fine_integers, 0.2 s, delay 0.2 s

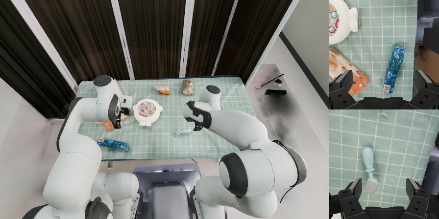R 385 -169 192, -4 15 -99, -99 -15 2, 62. L 339 249 327, 4 0 -100, -100 1 -4, 85. Camera -138 2 1166, 54 1 -84, 1 -100 -1
38451,-16896,19217,-23128,19854,2018,6207,33901,24920,32723,-21923,22037,-430,8499

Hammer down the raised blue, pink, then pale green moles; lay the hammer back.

40442,-14433,15684,-23363,19018,2454,6200,33901,24920,32723,-21923,22037,-430,8499
